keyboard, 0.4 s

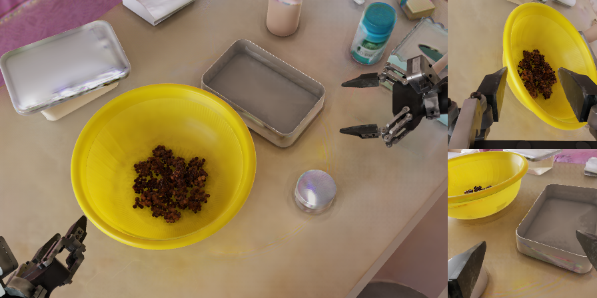R 197 731 465, -91 39 14, 15 -1 99, 88. L -207 670 231, 11 56 82, 77 -57 28, 51. Camera 853, 0 88 47, 100 0 0

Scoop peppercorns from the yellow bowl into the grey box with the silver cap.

R> d6 f32 s47 q2 j2 L> a2 f23 w17 k8 q5 l6 x1
